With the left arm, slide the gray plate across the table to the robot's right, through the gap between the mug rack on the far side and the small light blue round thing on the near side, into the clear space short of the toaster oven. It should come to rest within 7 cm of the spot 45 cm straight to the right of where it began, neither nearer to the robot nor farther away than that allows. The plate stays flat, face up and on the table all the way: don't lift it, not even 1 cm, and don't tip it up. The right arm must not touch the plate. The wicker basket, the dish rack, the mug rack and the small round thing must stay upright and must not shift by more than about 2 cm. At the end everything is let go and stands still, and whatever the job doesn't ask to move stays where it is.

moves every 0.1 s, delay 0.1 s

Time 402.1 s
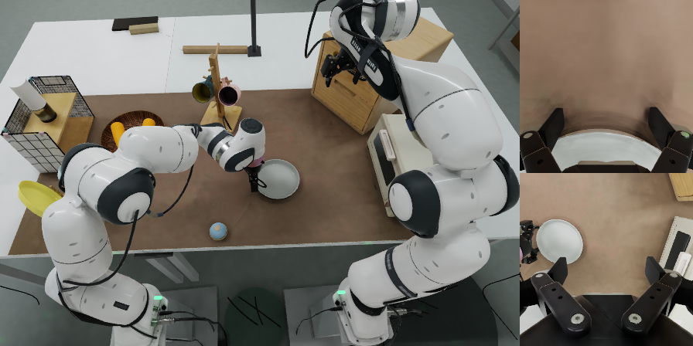C559 R563660426495600501598505518087e587617311 L493758395499600499490501599088e420631325

L499498499
L499498498
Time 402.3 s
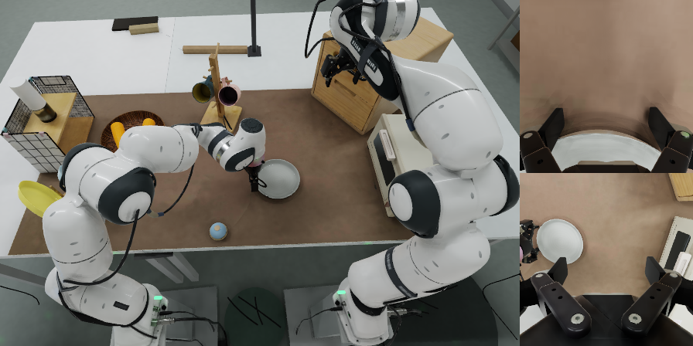C559 R563660426495600501598505518087e587617311 L493758395499600499490501599088e420631325

L499498498
L499498498
L499498498
L499498499
L499498499
L499498499
L492497498
L486496497
L472490495
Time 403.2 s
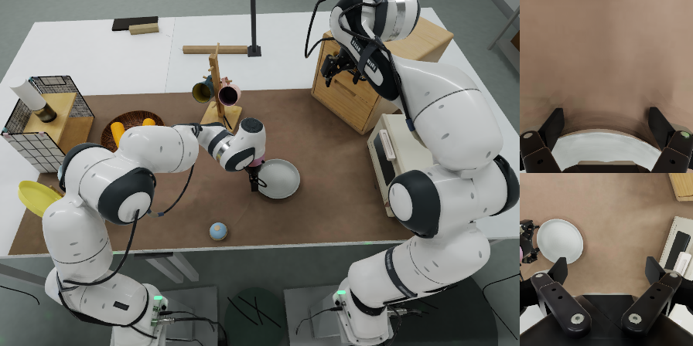C559 R563660426495600501598505518087e587617311 L493757395499600499489501599088e419631324

L460485492
L453476488
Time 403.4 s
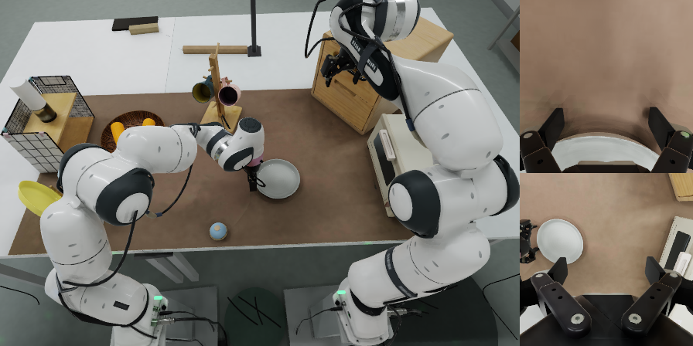C559 R563660426495600501598505518087e587617311 L487755395498600500488500599088e417628322

L452469483
L455460478
